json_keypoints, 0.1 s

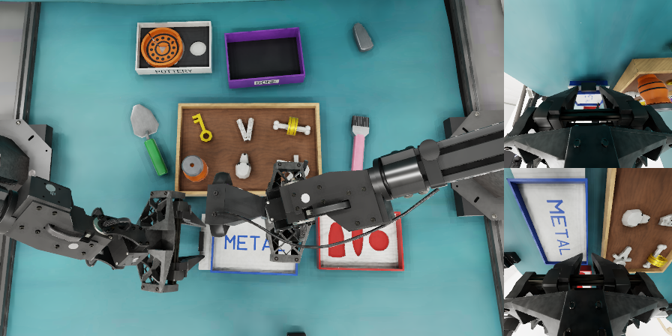R -87 -57 46, -1 1 -100, 100 -7 -1, 19. L -128 95 45, -4 -49 -87, 100 -6 -1, 47. Camera -128 -3 673, 20 0 -98, -2 -100 0
{"right": {"points": [-85.6, -58.0, 165.6, -105.8, -55.7, 45.8, -67.3, -58.5, 45.4]}, "left": {"points": [-123.7, 154.2, 149.1, -94.4, 93.3, 44.4, -161.5, 97.2, 45.0]}}

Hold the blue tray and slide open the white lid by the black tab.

{"right": {"points": [-85.1, -58.3, 165.6, -104.9, -56.2, 45.7, -67.0, -59.0, 45.4]}, "left": {"points": [-124.3, 153.5, 150.8, -94.8, 92.2, 46.3, -163.0, 96.1, 47.0]}}
